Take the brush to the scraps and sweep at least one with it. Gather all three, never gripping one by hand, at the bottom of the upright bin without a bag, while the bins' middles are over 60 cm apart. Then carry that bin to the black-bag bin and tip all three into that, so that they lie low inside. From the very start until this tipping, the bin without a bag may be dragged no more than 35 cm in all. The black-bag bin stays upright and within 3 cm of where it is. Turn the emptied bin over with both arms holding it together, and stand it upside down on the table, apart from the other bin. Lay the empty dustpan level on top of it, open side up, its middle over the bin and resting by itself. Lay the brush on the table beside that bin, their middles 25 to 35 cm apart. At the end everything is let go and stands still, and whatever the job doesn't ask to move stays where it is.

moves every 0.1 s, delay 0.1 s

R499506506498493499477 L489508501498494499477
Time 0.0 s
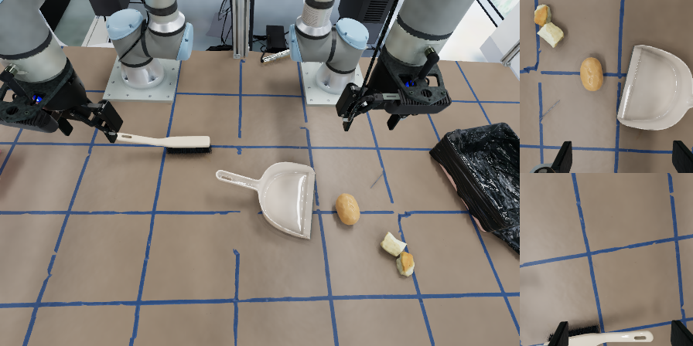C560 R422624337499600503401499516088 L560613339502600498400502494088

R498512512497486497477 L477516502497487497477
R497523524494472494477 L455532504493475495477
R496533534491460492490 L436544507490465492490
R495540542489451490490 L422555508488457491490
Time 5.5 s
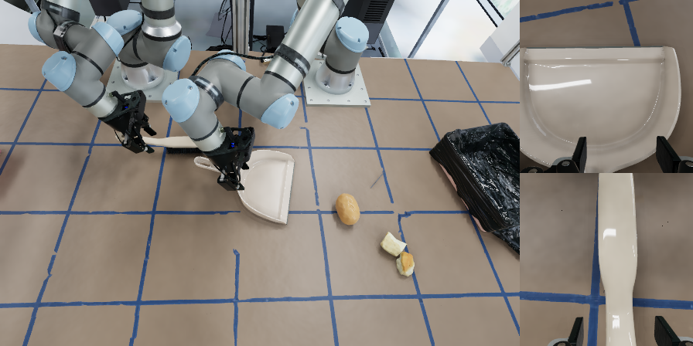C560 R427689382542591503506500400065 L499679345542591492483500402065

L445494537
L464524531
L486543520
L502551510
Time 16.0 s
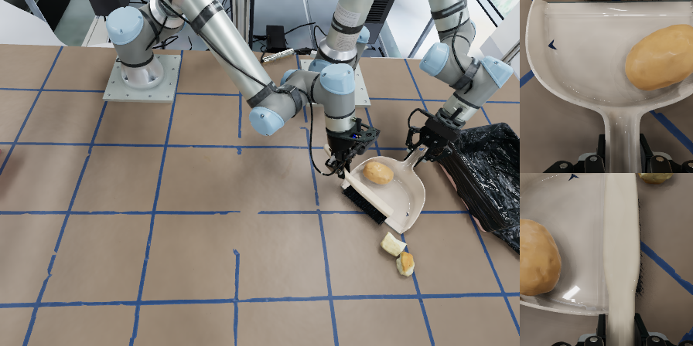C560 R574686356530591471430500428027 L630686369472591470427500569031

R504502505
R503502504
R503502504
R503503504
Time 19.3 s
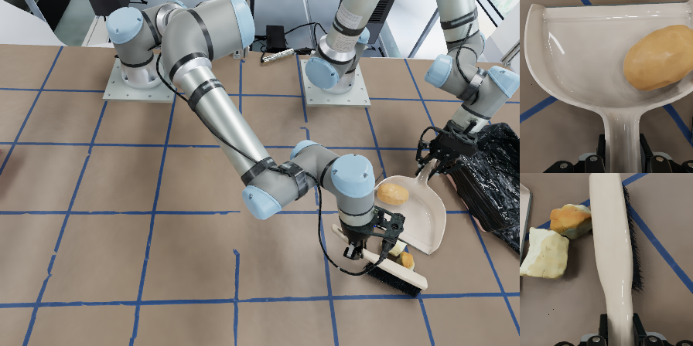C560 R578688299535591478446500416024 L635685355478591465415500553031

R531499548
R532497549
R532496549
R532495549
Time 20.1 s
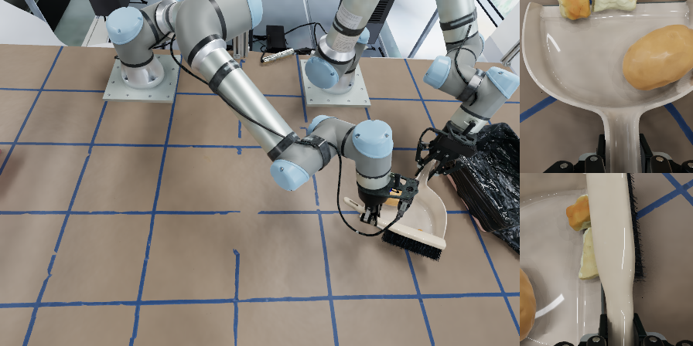C560 R592687321535591478446500416024 L635686355479591465415500553031

R512498518
R507499511
R504499505
R503499503
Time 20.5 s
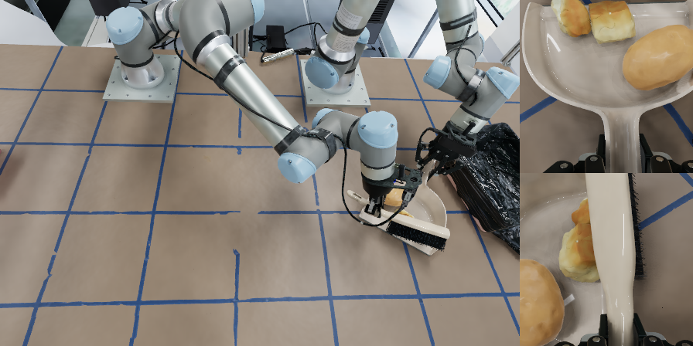C560 R595687326535591478446500416023 L635686355478591465415500553031

R502499502
R502499501
hold
hold
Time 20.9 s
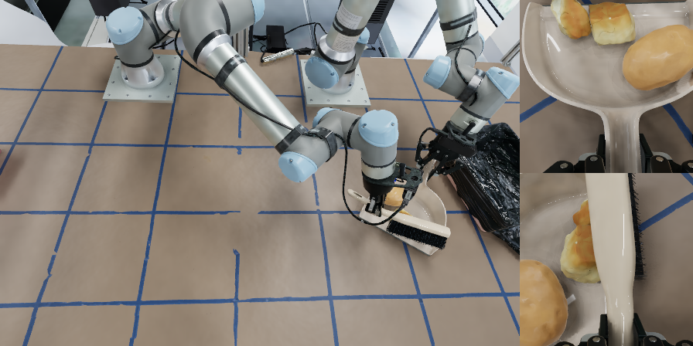C560 R595686327535591478446500416023 L635686355478591465415500553031

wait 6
R493498491
R488494482
R472488467501498500490 L502491503497500502490
R458482455501497501490 L504482506494500504490
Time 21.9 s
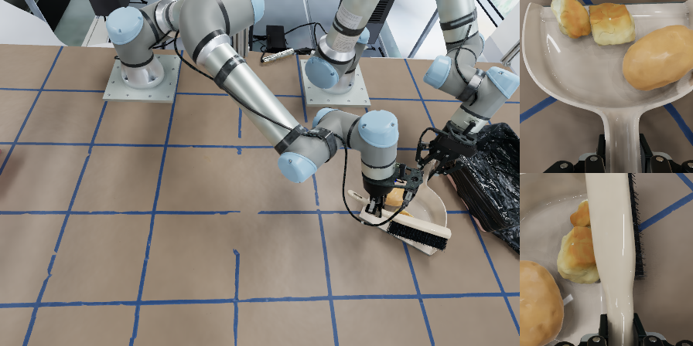C560 R594686325535591478446500416023 L635685355479591465415500553031

R436480460502489503490 L503457515490496506490
R418480468503481505490 L500434524488491508490
R402484483504473508490 L485427526486480507490
R392487495505466509490 L470427525485470506490
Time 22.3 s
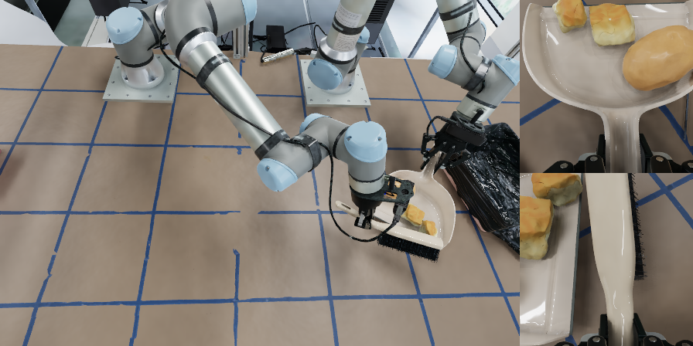C560 R581682316535592482453500412023 L636677358476588458414501550031

R386489503506462510490 L453441518486461505490
R383490508507460511490 L442455512488456504490
R381490510507458511490 L443470506490459503490
R381491511507458511490 L447480502492464503490
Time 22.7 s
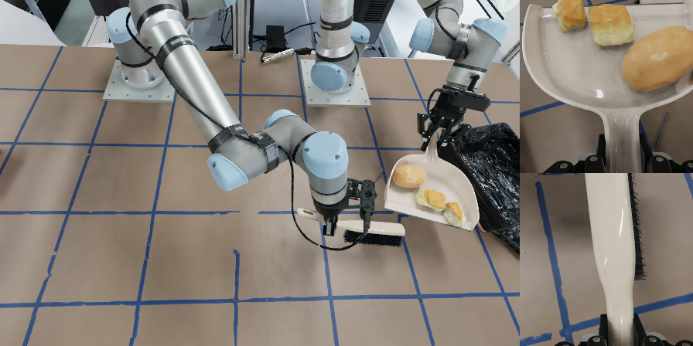C560 R554679315530595496481501402023 L627661363488582443403501523031

R380491511507456512490 L461489501494475502490
R380491512507456512490 L475494500496484502490
R379491512508455512490 L485498500498492501490
R379492512508454513490 L492500500499496501490
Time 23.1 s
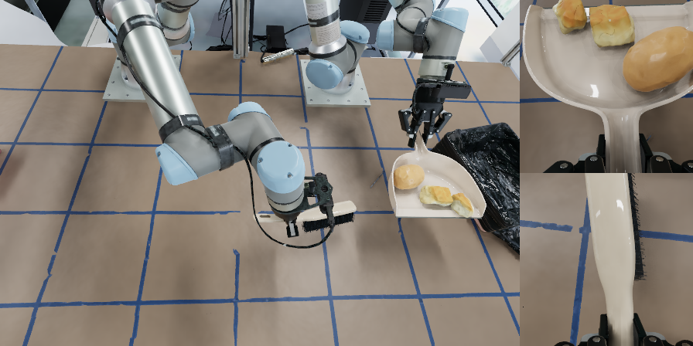C560 R525677317519598510517507402023 L617657363501578438400500499031

R379492513508453513490 L495501500
R379492514508452513490 L497501501
R379493515508451513490 L498501501
R380493516509450514490
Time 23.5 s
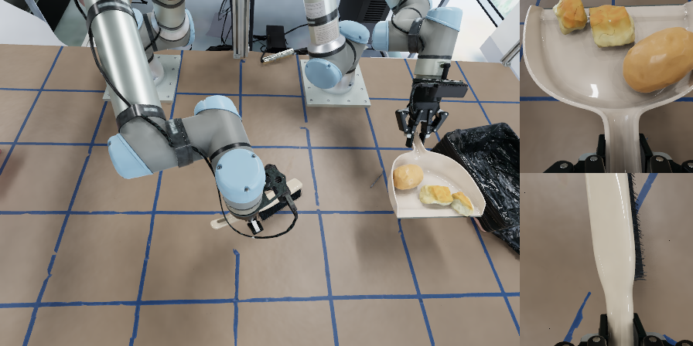C560 R496675319502598520551516416023 L616657363502578437400500496031

R380494518509449514490
R380495520509449514490
R381496522509448515490
R382497524509448515490
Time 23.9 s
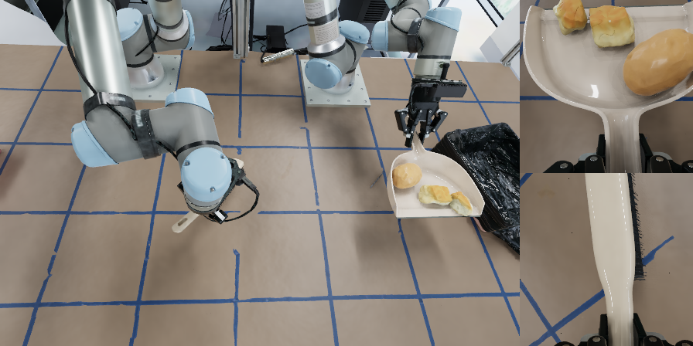C560 R471674322484596523576527441023 L616657363502578437400500496031

R398513522507455513490
R414529520506462511490
R441538515505474507490
R463543511503484505490
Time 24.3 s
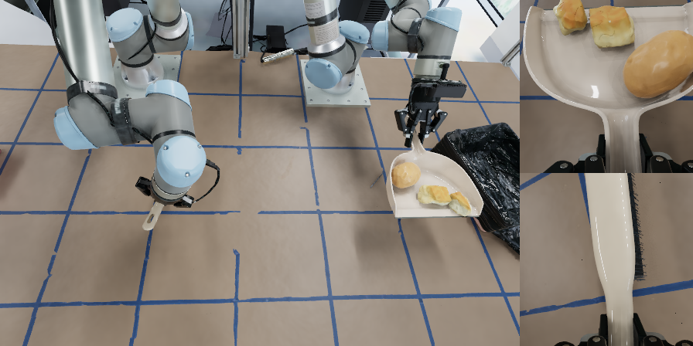C560 R442676328463591518590540480023 L616657363502578437400500497031

R480537507502492503490
R490531504501496501490
R495523503
R497514502
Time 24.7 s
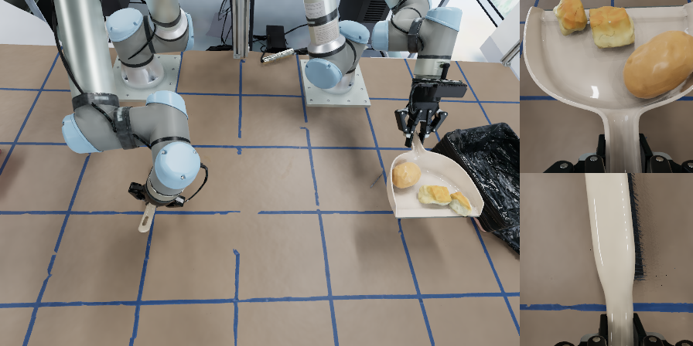C560 R436684329459590515590543490023 L616657363502578437400500497031

R499509501
R499505501
R500503501
R500502501
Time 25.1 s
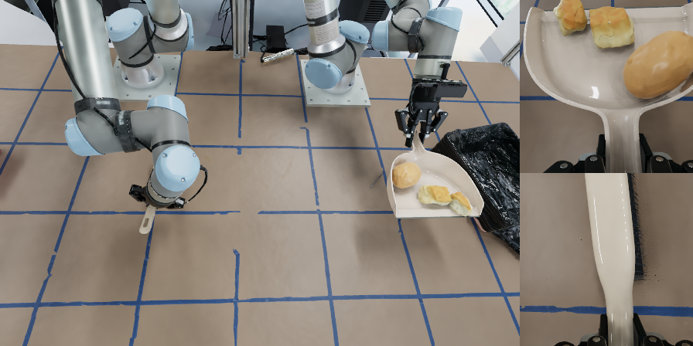C560 R435687329459590515590543491023 L616657363502578437400500497031

R500502501
hold
hold
hold
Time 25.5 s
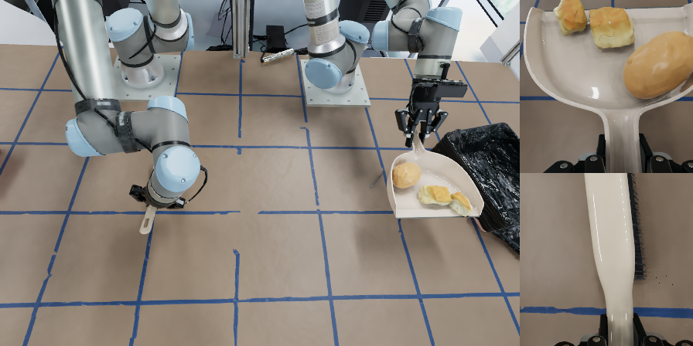C560 R435688330459590515590543491023 L616657363502578437400500497031

hold
hold
R500499500500500500527
R500498500500500500527
R500497500500500500527
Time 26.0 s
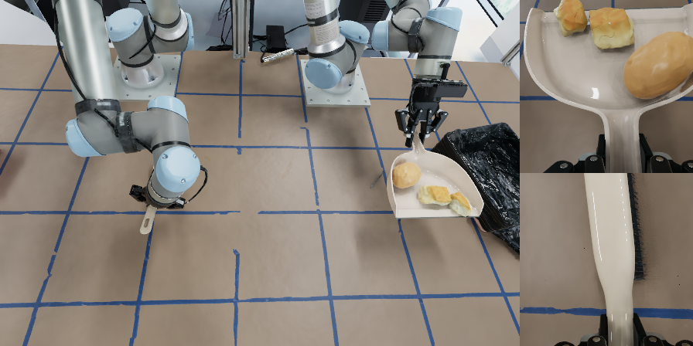C560 R435688330459590516590543491023 L616657363502578437400500497031

R501497500500500500527
R506486498500500500522
R511475495500500500506
R513451494499500501500
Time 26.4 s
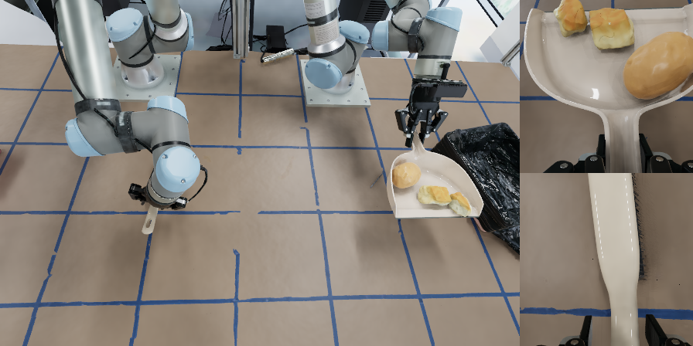C560 R436687330459590516590543491050 L616657363502578437400500497031

R513429494498500502500
R489423502497499503500
R465423511495498505500
R440433521494497506500
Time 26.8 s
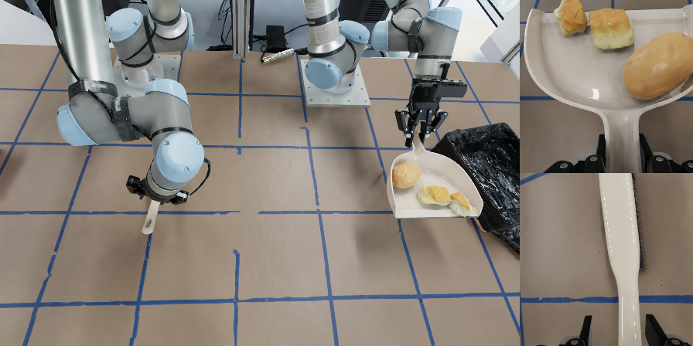C560 R438676329458590515590543491050 L616657363502578437400500497031

R421443528493497507500
R411452532493496508500
R405456534493496508500
R402459535493496509500
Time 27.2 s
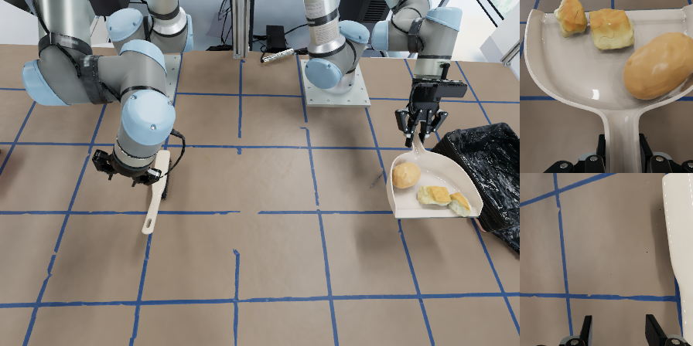C560 R421659334453588509587548491050 L616657363502578437400500497031

R401460536493497509500
R401460536493497509500
R401461537493497509500
R401461537493497508500
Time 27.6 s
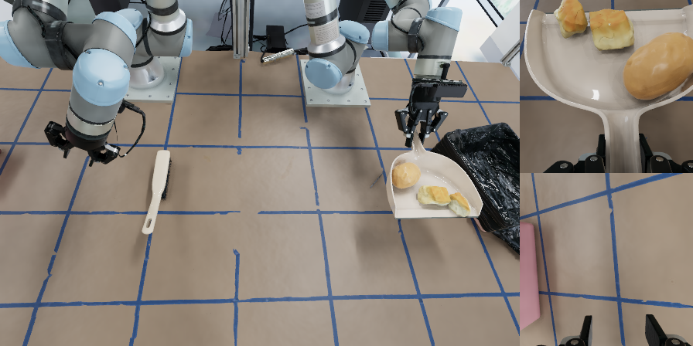C560 R400651341447585503584553490050 L616657363502578437400500497031

R401461537493496508500
R401461537493496508500
R401460537493496509500
R401460537493497509500
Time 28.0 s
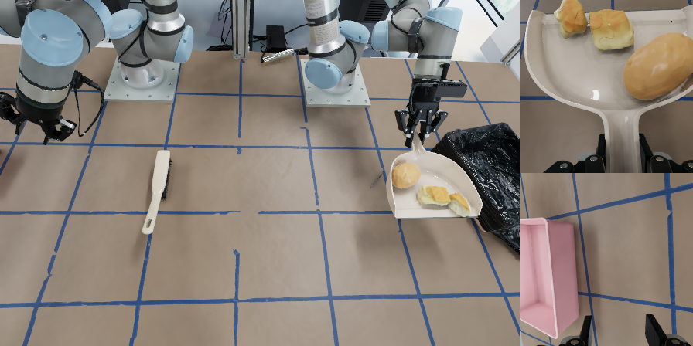C560 R373640351441581496581558490050 L616657363502578437400500497031

R401460537493497509500
R413465533493497508500
R425469529494497507500
R448478520496498505500
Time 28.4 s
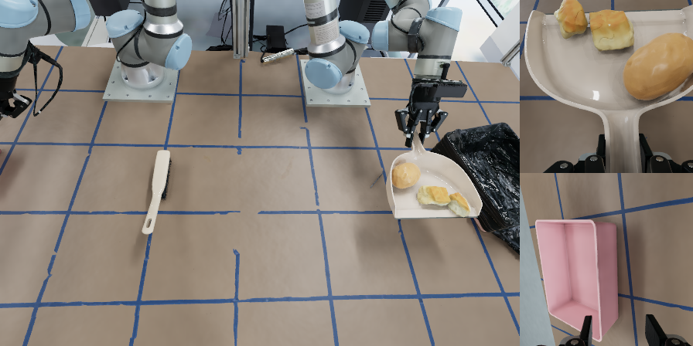C560 R352632358437577490577562488050 L616657363502578437400500497031

R467486513497499503500
R482492507
R491496504
R496498502
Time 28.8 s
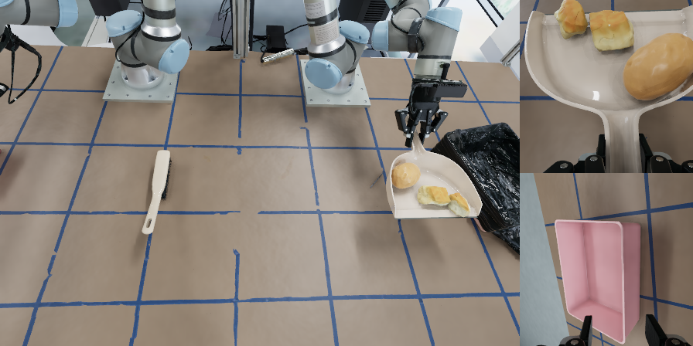C560 R340627363434574487575565487050 L616657363502578437400500497031

R498499501
hold
hold
hold
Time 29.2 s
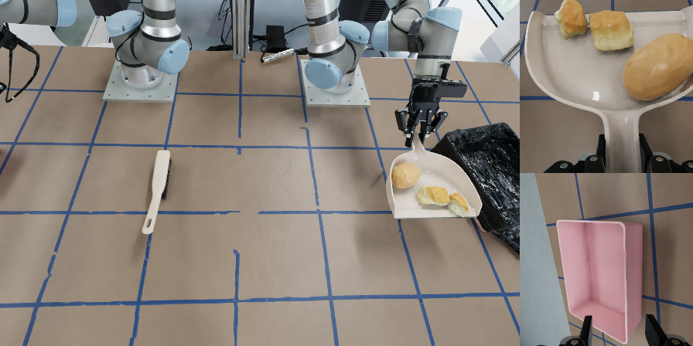C560 R339627363434574486575565487050 L616657363502578437400500497031

hold
R491503504498507497500
R481506507496514493500
R461513515491528487500
R445518521487540481500
R432523526484549477500
R425525529482554474500
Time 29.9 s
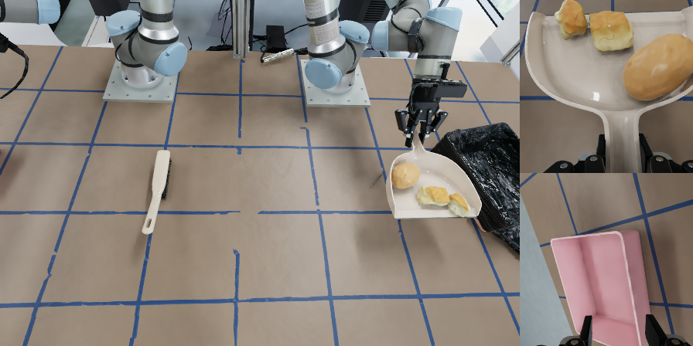C560 R331630366439579494576556468050 L616657363502578437400500497031

R421526531481557473500
R420527532480559472500
R419527532480560472500
R419527532480560472500
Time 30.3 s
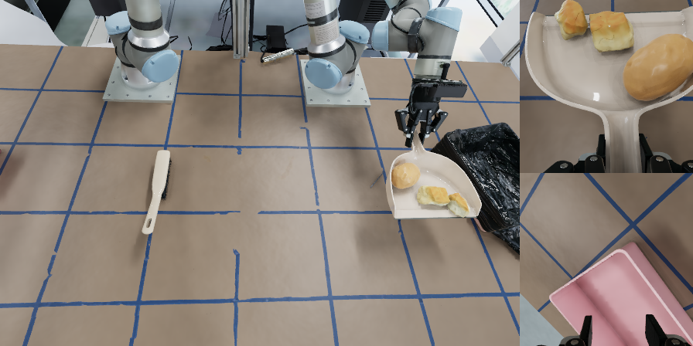C560 R313636373458591505562532428050 L616657363502578437400500497031

R418527531480560471500
R418526531480560471500
R428523527482553475500
R437520524485546478500
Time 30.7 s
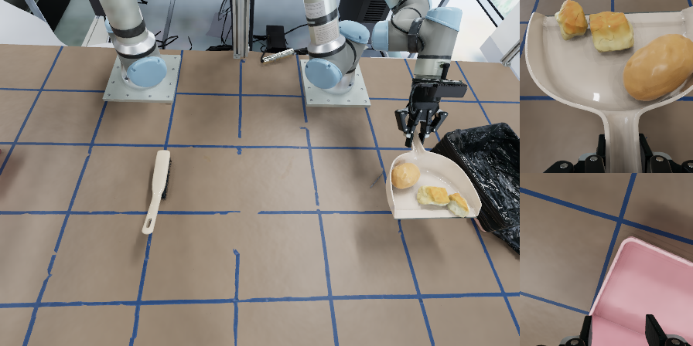C560 R293642380483599503523507403050 L616657363502578437400500497031

R456514517490532485500
R472509511494520490500
R485505506497511495500
R493502503498505497500
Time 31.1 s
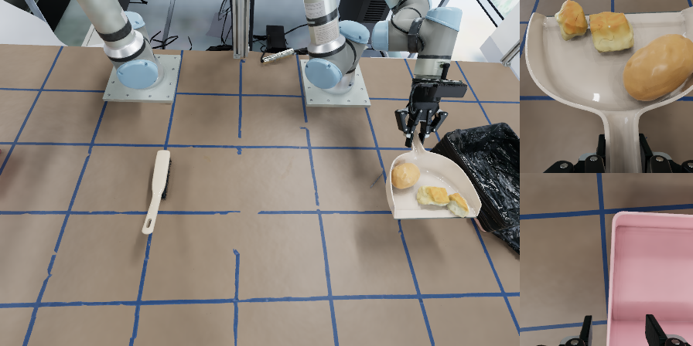C560 R282646385498600496493496400050 L616657363502578437400500497031

R497501501
hold
hold
hold
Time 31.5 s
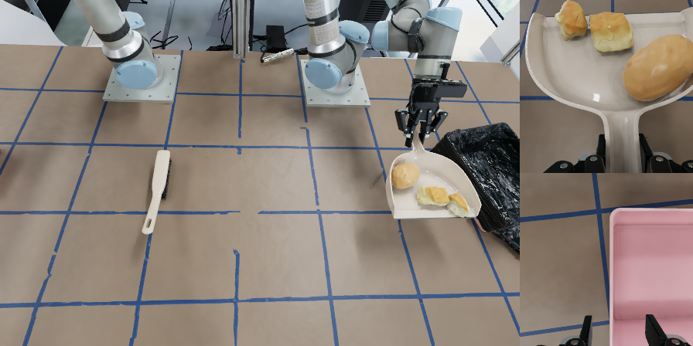C560 R280647386500600495490495401050 L616657363502578437400500497031

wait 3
R500511500
R499522499
R499544498
R498563498
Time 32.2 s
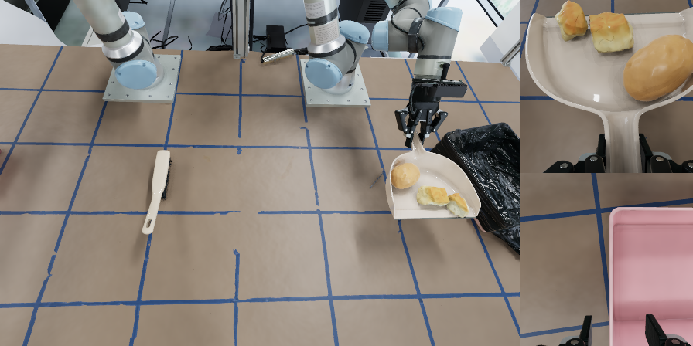C560 R280649385500600495490495401050 L616657363502578437400500497031

R498577497
R498586497
R499582497
R499576497
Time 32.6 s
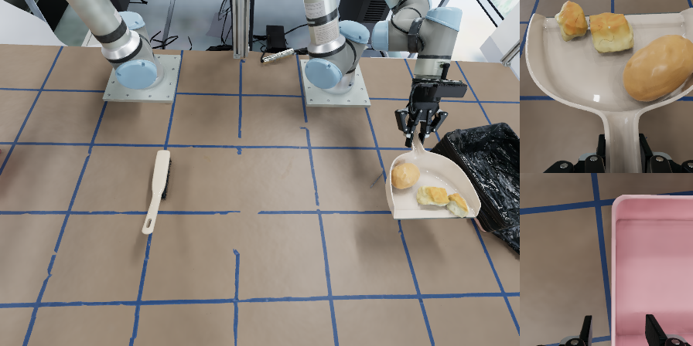C560 R279665385500600495490495401050 L616657363502578437400500497031

R500560498
R500545498
R501529499
R501517500
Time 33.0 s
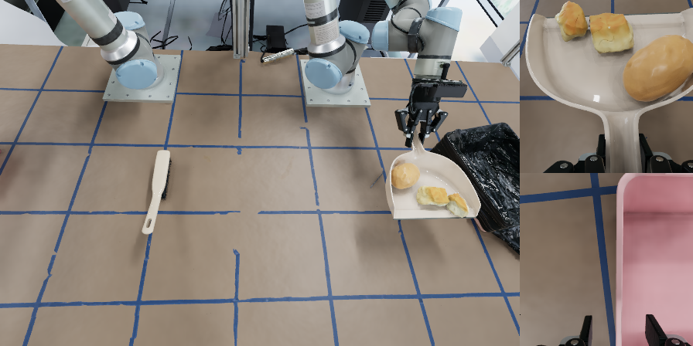C560 R279681384500600495490495401050 L616657363502578437400500497031

R501510500
R501505500
R500503500
hold
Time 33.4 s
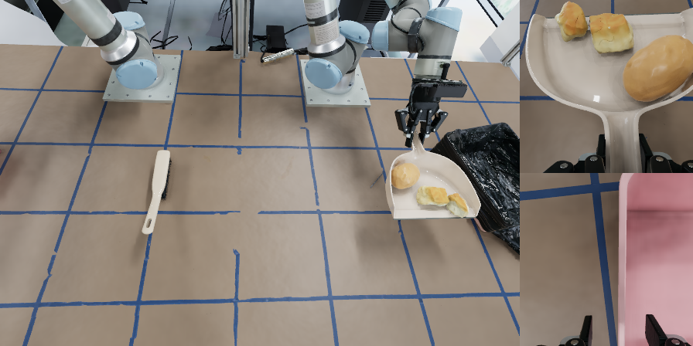C560 R279684384500600495490495401050 L616657363502578437400500497031

hold
hold
hold
hold
R500499500500500500460
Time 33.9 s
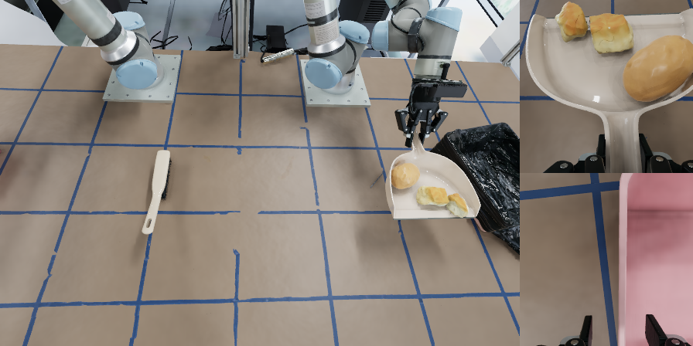C560 R279684384500600495490495401050 L616657363502578437400500497031

R500499500500500500460
R500499500500500500460
hold
R500499500500500500462
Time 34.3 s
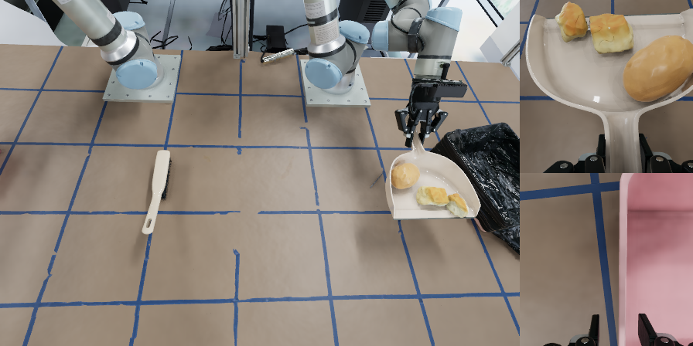C560 R279684384500600495490495401030 L616657363502578437400500497031

R500499500500500500478
R500499500500500501490
R500499500500500501490
R500500500500500500494
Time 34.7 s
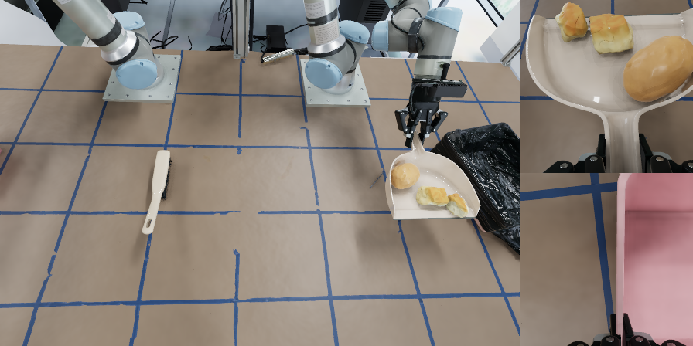C560 R279684384500600495490495401006 L616657363502578437400500497031

R500501500500500500494
R500501500500500500494
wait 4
R500490500
R500479500
R500457500498500500495
R500437500497500500495
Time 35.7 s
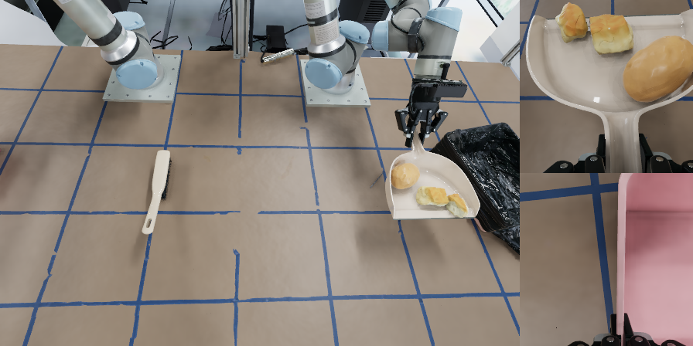C560 R279683384499600495490495401006 L616657363502578437400500497031

R502423500496499501495
R503413499495499501495
R519412496495494501495
R534414493495490500495
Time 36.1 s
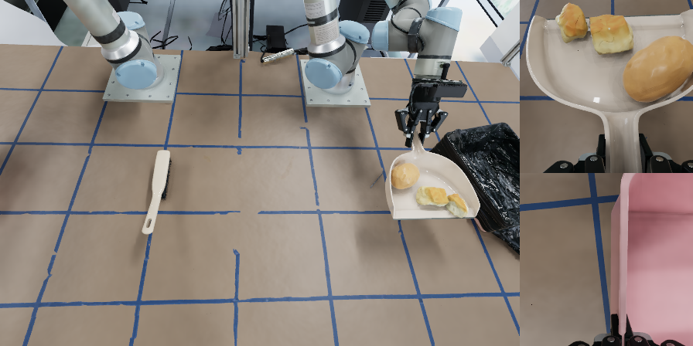C560 R280666384499600492491492401005 L616657363502578437400500497031

R559434488496482500495
R580453483497476500495
R595472478498472500495
R605486475499469500495
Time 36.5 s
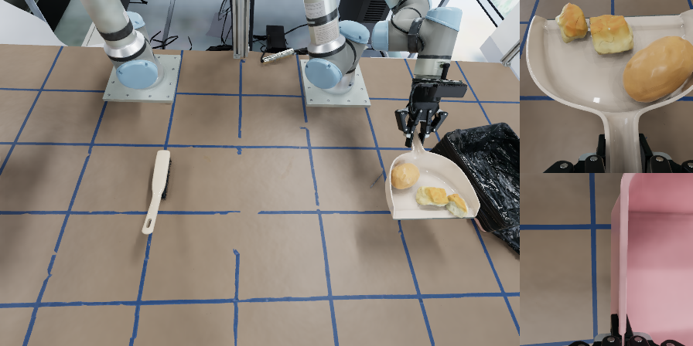C560 R291650382500599489503489401005 L616657363502578437400500497031

R609494471499469500495
R611498469499468500495
R611500466499468500495
R611500465499469500495
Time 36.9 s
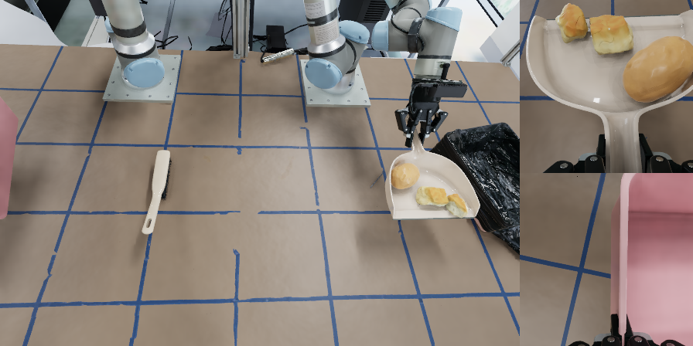C560 R313647376503599489525489404005 L616657363502578437400500497031

R610500463499469500495
R610500461500470500495
R609500460500470500495
R609500458500470500495
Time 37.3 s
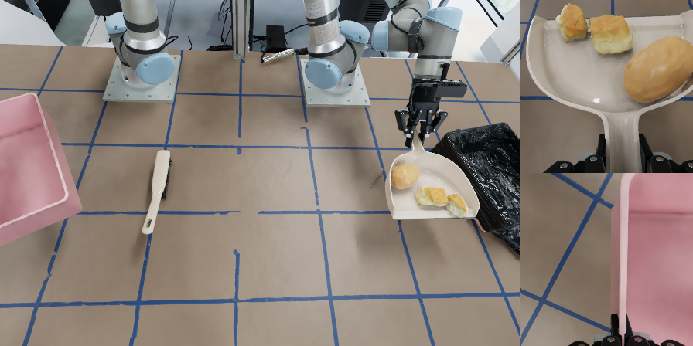C560 R340648367506599490549488414005 L616657363502578437400500497031

R608500458500471500495
R608500457500471500495
R608500456500472500495
R607500454499473500495
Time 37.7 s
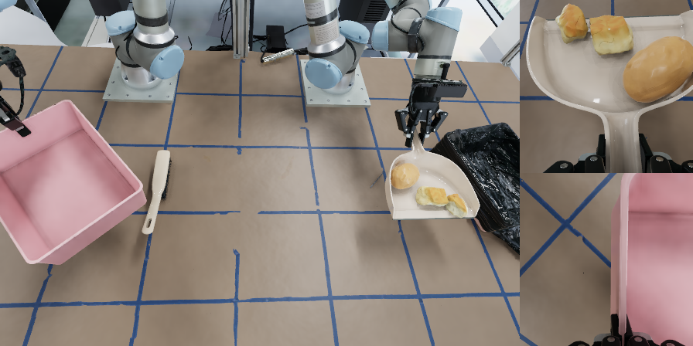C560 R369648356508599492571489430005 L616657363502578437400500497031

R607500453499473500495
R607500453499474500495
R607500453500474500495
R607500453500475500495
